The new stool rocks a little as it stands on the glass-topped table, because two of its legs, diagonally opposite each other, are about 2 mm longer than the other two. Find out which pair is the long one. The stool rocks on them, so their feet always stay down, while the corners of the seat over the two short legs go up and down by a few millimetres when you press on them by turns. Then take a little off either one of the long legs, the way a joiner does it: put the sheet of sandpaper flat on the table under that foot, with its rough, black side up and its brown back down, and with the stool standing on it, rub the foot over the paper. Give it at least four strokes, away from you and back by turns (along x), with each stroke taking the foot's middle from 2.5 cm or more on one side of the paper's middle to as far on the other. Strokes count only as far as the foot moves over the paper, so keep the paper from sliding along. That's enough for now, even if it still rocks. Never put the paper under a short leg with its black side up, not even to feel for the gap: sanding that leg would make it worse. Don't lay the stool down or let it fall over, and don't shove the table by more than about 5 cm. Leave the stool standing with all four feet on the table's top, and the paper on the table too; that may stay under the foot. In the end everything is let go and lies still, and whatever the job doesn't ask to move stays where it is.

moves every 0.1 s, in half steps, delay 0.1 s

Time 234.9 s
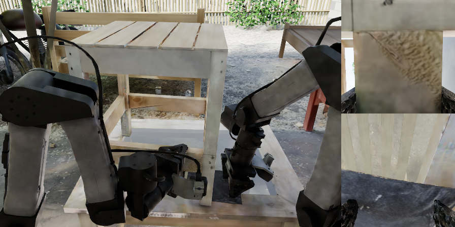C527 R544637395481598501505502400078 L511603387549502587497600499060

R508544491496498491500 L498506483
R508544491496498491500 L498506483
R509544492496498491500 L497506485
R509544492492498491500 L496510491
R508544491487498490500 L496514495
R510546487487498490500 L494514506
R509542489489498491500 L495514518
R510542487491498492500 L494514547
R510540487491498492500 L493514572
R510540487491498492500 L495514569
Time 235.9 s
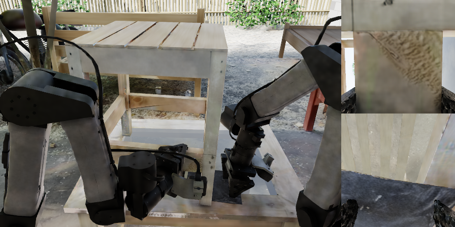C527 R544637395481598500505501400078 L511603388550502587497600499060

R510542487492498491500 L493516581495498504490
R510542487492498491500 L490516586495494504490
R510542487492498491500 L488516594494492503490
R510542487492498491500 L486518598494488503490
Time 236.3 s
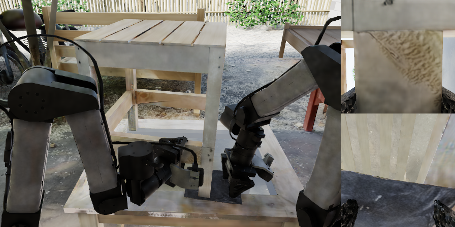C527 R544637395480598500505501400078 L512603397555502583498600500060

R510542487492498491500 L482518589494486503490
R510542487492498491500 L479518578493484505490
R510542487492498491500 L478520571493484505490
R510542487492498491500 L478520568493482505490
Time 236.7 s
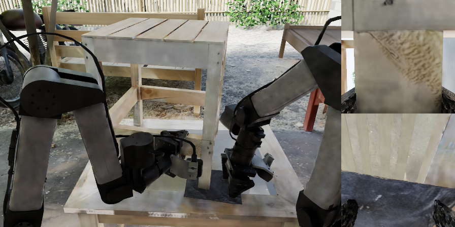C527 R544637395480598500505501400078 L513603404558501582498600500060

R510542487492498491500 L477520561493480505490
R510542487492498491500 L475520560491480504490
R510542487492498491500 L473520560491480504490
R510542487492498491500 L474520561491480504490
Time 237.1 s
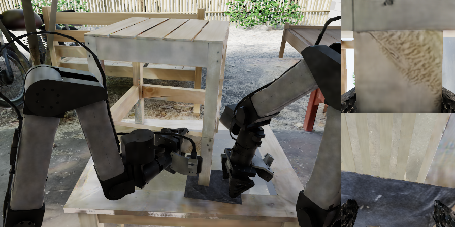C527 R544637395480598500505501400078 L513603408558501581498600500060

R510542487492498491500 L473520560491478504490
R510540487492498491500 L473520556491478504490
R510542487492498491500 L473520551491478504490
R510542487492498491500 L471520548491478504490
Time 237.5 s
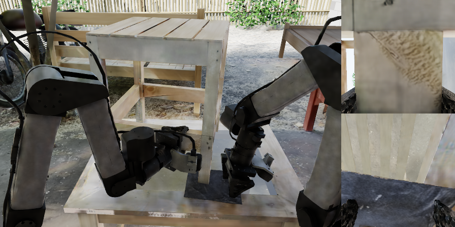C527 R544637395480598500505501400078 L514603410559501581498600500060

R510542487492498491500 L472520546491478504490
R510542487492498491500 L472520546491478504490
R510542487492498491500 L472520546491478504490
R510540487492498491500 L472520546491478504490
